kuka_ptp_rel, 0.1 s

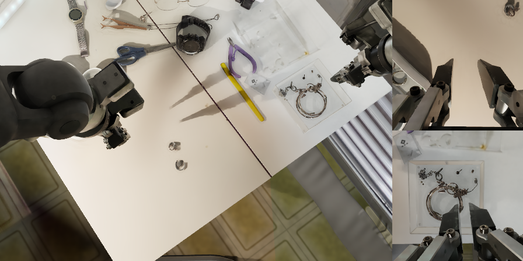R joints -98 -58 26 97 108 -21 -26, 492 -337 99, 18 15 -97, 64 -77 0, 13. L joints -66 -58 111 -120 -117 35 -11, 386 93 72, 14 -19 -97, -82 -57 -1, 28. Camera 160 0 866, 27 -6 -96, -2 -100 6

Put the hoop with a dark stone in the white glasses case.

R: GRIP(14.0)
L: PTP_REL {A1 1.34, A2 -3.68, A3 -2.29, A4 -0.82, A5 -8.11, A6 -4.73, A7 -6.61}
L: GRIP(29.0)
